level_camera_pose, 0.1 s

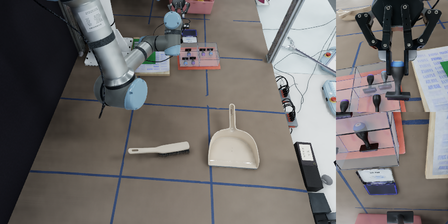R 68 822 1161, 15 65 74, -99 6 14, 23. L 75 830 1250, 5 66 -75, -99 14 6, 29. Camera 1000, 1 82 57, 100 -1 0
R517705540515565574401506514023 L519707562505566425401514506029

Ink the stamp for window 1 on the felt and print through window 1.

R517705540515565574401506514000 L518708562504567426401513507000
